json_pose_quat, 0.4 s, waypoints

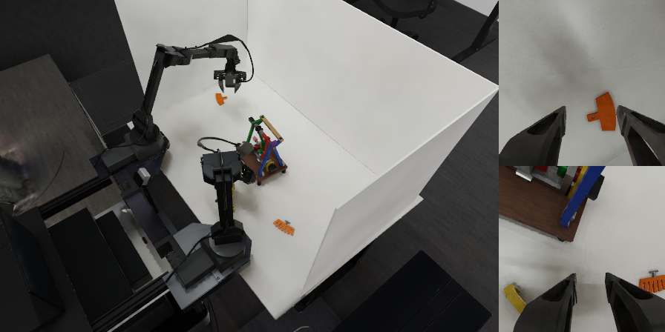R 231 -116 117, 53 -18 -83, 20 -92 33, 26. L 460 344 127, -12 -2 -99, -80 59 8, 48. Camera -222 -696 1231, 36 46 -81, 79 -61 0
{"right": {"position": [0.231, -0.116, 0.117], "rotation": [0.137, 0.946, 0.144, 0.257], "gripper": 0.026}, "left": {"position": [0.460, 0.344, 0.127], "rotation": [0.058, 0.450, -0.891, -0.018], "gripper": 0.048}}

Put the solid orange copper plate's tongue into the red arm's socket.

{"right": {"position": [0.298, -0.060, 0.173], "rotation": [0.060, 0.890, -0.009, 0.453]}, "left": {"position": [0.468, 0.441, 0.073], "rotation": [0.018, 0.517, -0.856, -0.003], "gripper": 0.049}}
